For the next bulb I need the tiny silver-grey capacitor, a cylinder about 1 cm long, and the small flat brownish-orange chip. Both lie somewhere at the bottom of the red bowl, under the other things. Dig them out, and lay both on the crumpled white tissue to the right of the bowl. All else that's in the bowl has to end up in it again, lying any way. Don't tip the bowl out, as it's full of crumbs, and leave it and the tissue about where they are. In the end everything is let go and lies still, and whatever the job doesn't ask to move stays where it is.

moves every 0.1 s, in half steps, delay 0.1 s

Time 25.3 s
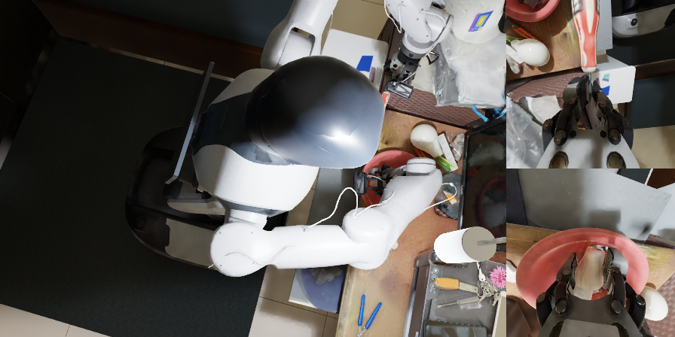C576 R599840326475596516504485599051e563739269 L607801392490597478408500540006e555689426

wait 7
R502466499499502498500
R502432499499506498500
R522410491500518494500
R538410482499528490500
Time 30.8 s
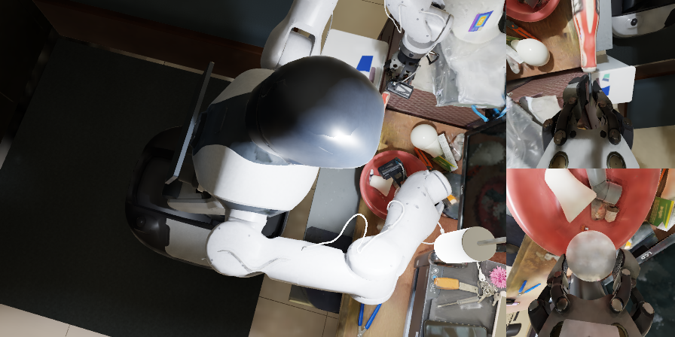C576 R619822305517598513587479544084e559722247 L607801392490597478408500540006e555689426

R451484377507538502490
R452494374505538503490
R452500374506538505490e438504387
R453502376508538504490e429516388
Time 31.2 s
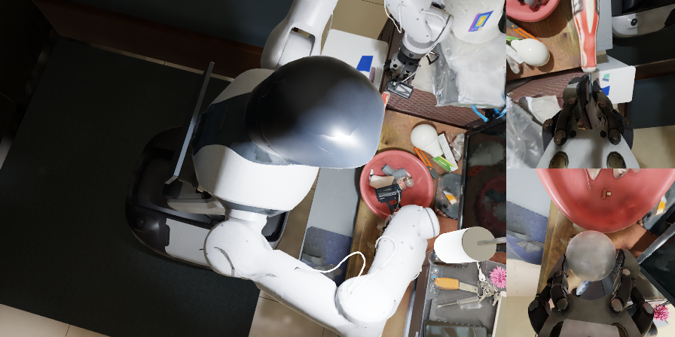C576 R610820280519598512596479519084e549718227 L607801392490597478408500540006e555689426

R453516383511542503490
R453530383509544503490
R461558401506530505490
R469578422503514503490e462558453
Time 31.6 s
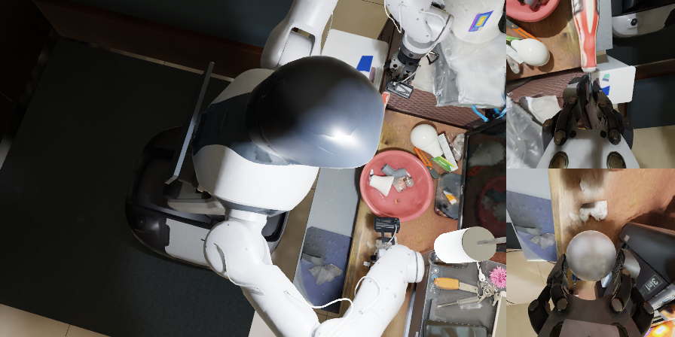C576 R602826258521597512598480492084e538722210 L607801392490597478408500540006e555689426

R477580455503506501490e483560472
R486572475
R493556492
R494548495
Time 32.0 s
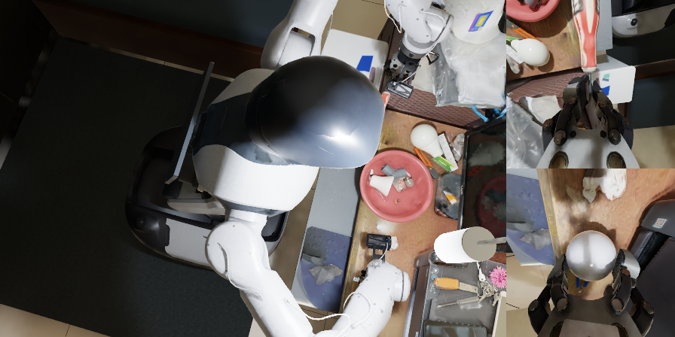C576 R599840251521597513597480489084e535730206 L607801392490597478408500540006e555689426

R498526501499500503516
R497510499499500503516
R499502498500500500513
hold
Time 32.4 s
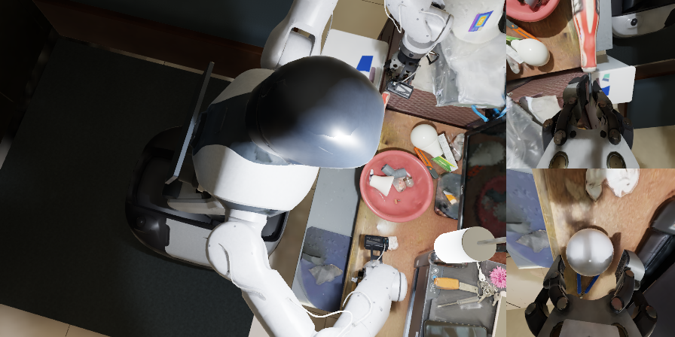C576 R599843252520597513598481489097e536732207 L607801392490597478408500540006e555689426

hold
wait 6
R501464502500504500500
R503430501500506500500
R516400518502514499500
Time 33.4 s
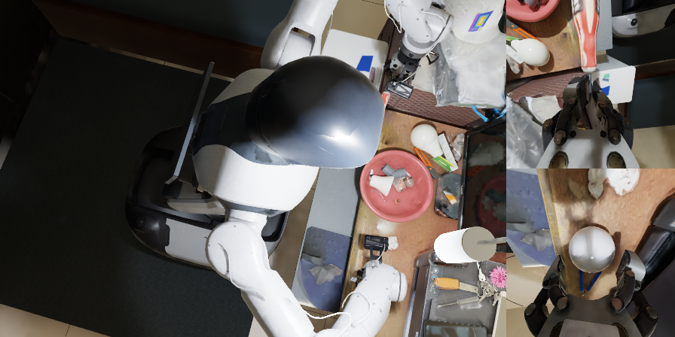C576 R598837252519597512598482487098e535730207 L607801392490597478408500540006e555689426

R523392535502522499500
R537422570503540501460e529486526
R544456593501558504460e561512548
R543486617504562507460
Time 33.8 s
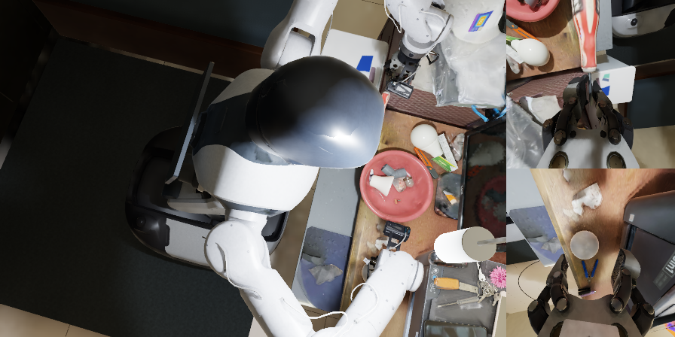C576 R604822262521598507588484456066e539726212 L607801392490597478408500540006e555689426

R545498624504560507460
R546502628504560505469
R547502630504560505484
R544502629504560507500e561556615
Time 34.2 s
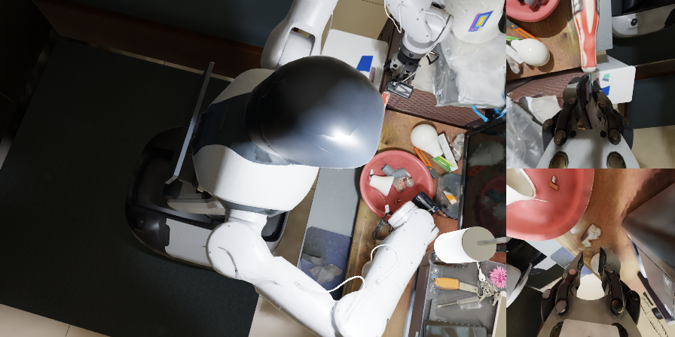C576 R614821285518598500558489419024e554732230 L607801392490597478408500540006e555689426

R544504629504562507500e551560624
R536530616508558506500
R529552600506552506500
R515578560504532505500
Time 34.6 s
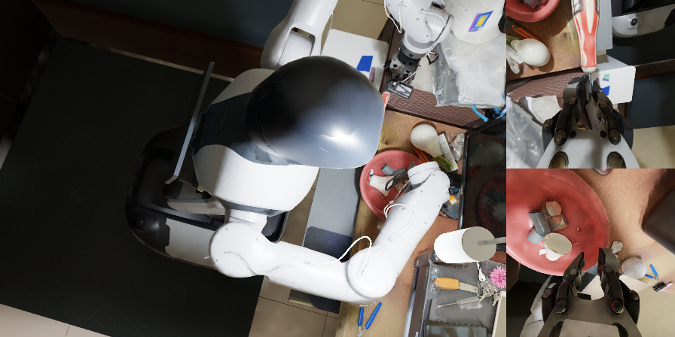C576 R622826305513599496518493402024e562743251 L607801392490597478408500540006e555689426

R505590536503514503500
R498578513501508504500
R495558506
R497528503
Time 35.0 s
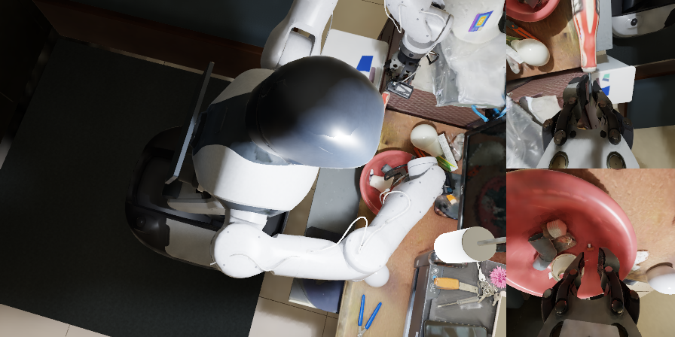C576 R623841310512599496511495401024e562753261 L607801392490597478408500540006e555689426

R498510501
hold
hold
hold
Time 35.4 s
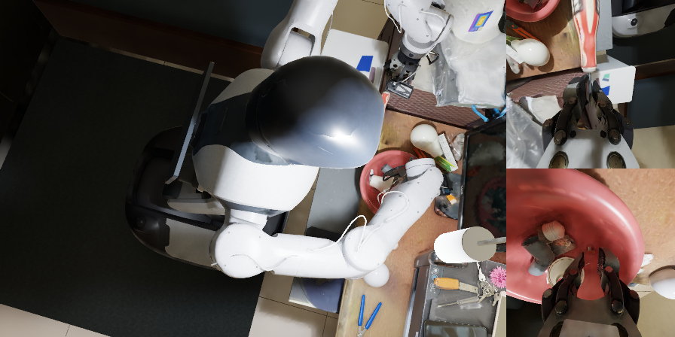C576 R622842310511599496511495401024e562755262 L607801392490597478408500540006e555689426

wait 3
R499504503501502502500
R499510503501504504500
R496514501502504506500
R498510501
R498508501502502506500
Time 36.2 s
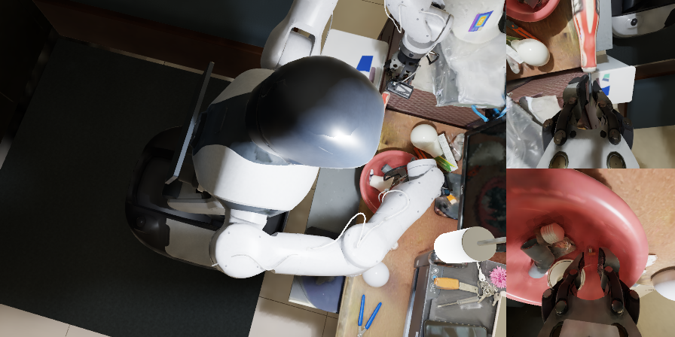C576 R623844310509600497509496400024e562756264 L607801392490597478408500540006e555689426

R496510501502502508500
R498512501500504506500
R499510503
R499508503
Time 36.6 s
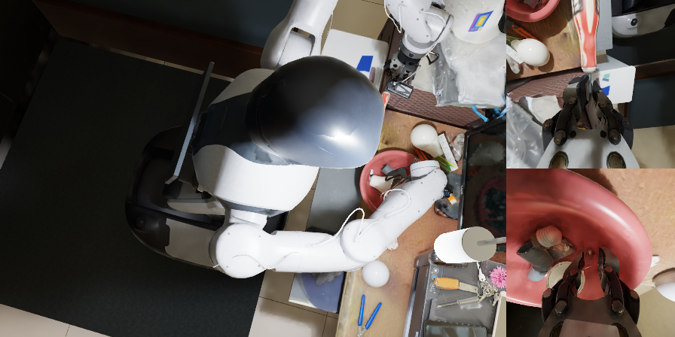C576 R623846310506600497507497400024e561757267 L607801392490597478408500540006e555689426

R498510501501500502500
R498512501
R498512501
R498510501
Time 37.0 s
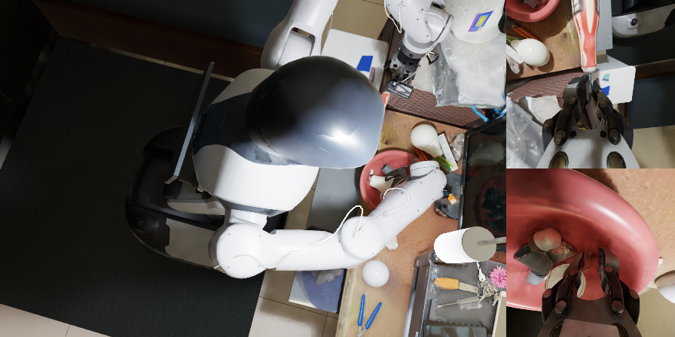C576 R623848310505600497507497400023e561758269 L607801392490597478408500540006e555689426

R500500500
hold
hold
hold
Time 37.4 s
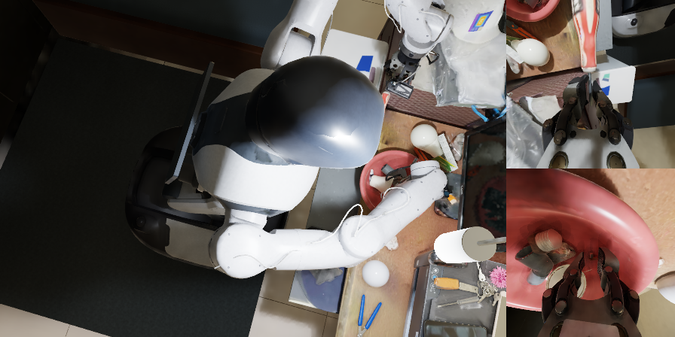C576 R623848310505600497507497400023e561758269 L607801392490597478408500540006e555689426

R500502500500500500477
R500504500500500500477
R500504500500500500489
hold
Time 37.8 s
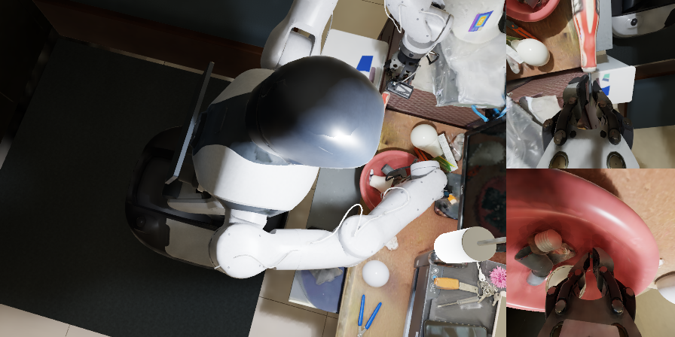C576 R623848310505600497507497400004e561758269 L607801392490597478408500540006e555689426

R498478501
R496452501
R502460499
R506484498
